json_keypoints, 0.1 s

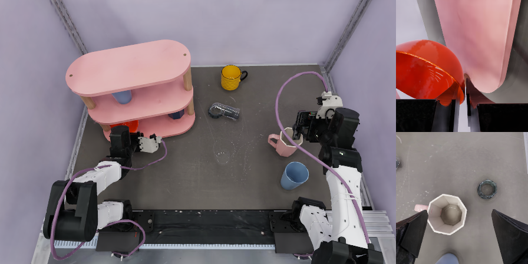R 281 -335 205, 86 2 -51, 1 -100 -2, 88. L 327 335 82, 82 2 -58, -58 -3 -82, 6. Camera -165 10 960, 49 4 -87, 1 -100 -4
{"right": {"points": [178.0, -337.5, 266.3, 280.6, -281.0, 206.2, 281.4, -389.3, 203.5]}, "left": {"points": [229.2, 332.9, 151.9, 319.6, 334.6, 71.9, 334.6, 335.2, 93.0]}}

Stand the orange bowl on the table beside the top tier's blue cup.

{"right": {"points": [177.9, -337.5, 266.3, 280.6, -280.7, 206.3, 281.5, -389.7, 203.6]}, "left": {"points": [168.8, 325.8, 147.8, 255.9, 327.1, 64.6, 268.5, 327.3, 80.2]}}
